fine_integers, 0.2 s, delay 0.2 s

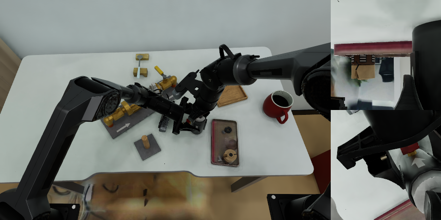R 304 -104 134, 6 7 -100, 74 -67 0, 12. L 305 -100 50, -26 -84 -47, 95 -30 0, 50. Camera -10 0 728, 48 2 -87, -3 -100 -3
30391,-10370,13393,-28270,-12629,-1300,1194,30527,-10042,5050,18295,13423,-10954,4988

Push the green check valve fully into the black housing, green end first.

30147,-10575,11059,-28256,-12630,-1379,1132,30401,-9965,4849,18356,13452,-10952,890
